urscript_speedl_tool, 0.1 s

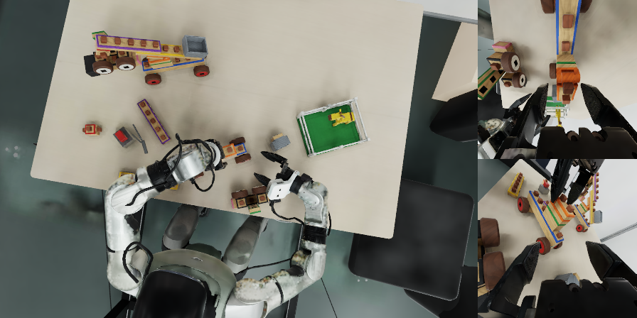R 66 809 41, -81 34 48, 22 -58 78, 71. L -51 795 71, 25 96 9, -32 -1 95, 51. Camera 935, 0 100 7, 100 0 0

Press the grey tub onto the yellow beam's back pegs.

speedl(in_tool([-0.052, 0.002, -0.017, -0.25, -0.16, 0.42]), a=5) # right
rq_move(31) # right
speedl(in_tool([0.049, 0.064, -0.129, -0.04, -0.33, -0.44]), a=5) # left
rq_move(96) # left
